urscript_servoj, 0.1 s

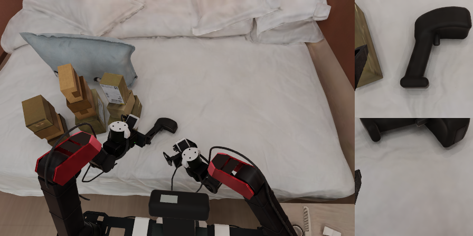R joints 52 136 -46 -66 -14 4, 346 43 111, 72 54 -44, 60 -80 0, 101. L joints -19 113 -28 -58 -1 4, 398 185 169, 80 -32 -51, -39 -92 -3, 101. Camera 3 -6 919, 52 6 -85, 8 -100 -2
servoj([0.8996, 2.3722, -0.7964, -1.1494, -0.2464, 0.0697]) # right
rq_move(0) # right
servoj([-0.3390, 1.9716, -0.4802, -1.0155, -0.0232, 0.0737]) # left
rq_move(0) # left

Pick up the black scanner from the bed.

servoj([-0.3501, 2.0292, -0.5608, -0.9575, -0.0438, 0.0833]) # left
